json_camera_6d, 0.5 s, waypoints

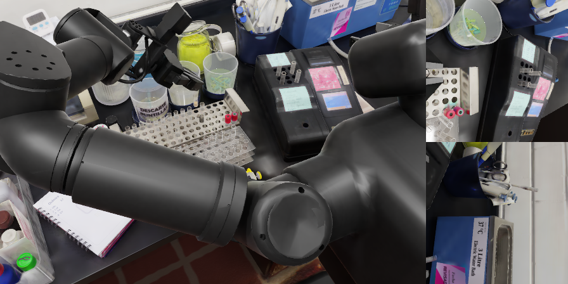R 401 -299 942, -59 -42 69, 79 -47 39, 107. L -44 -145 833, 64 23 73, 41 70 -58, 11. Camera 714, 0 -63 -77
{"right": {"position": [0.401, -0.299, 0.942], "rotation": [-0.161, -0.780, -0.605, 0.793, -0.467, 0.391], "gripper": 0.107}, "left": {"position": [-0.044, -0.145, 0.833], "rotation": [0.646, -0.676, -0.356, 0.413, 0.701, -0.581], "gripper": 0.011}}

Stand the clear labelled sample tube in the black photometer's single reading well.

{"right": {"position": [0.401, -0.299, 0.942], "rotation": [-0.161, -0.780, -0.605, 0.793, -0.467, 0.391], "gripper": 0.107}, "left": {"position": [0.057, -0.150, 0.793], "rotation": [0.595, -0.746, -0.300, 0.546, 0.649, -0.530], "gripper": 0.000}}
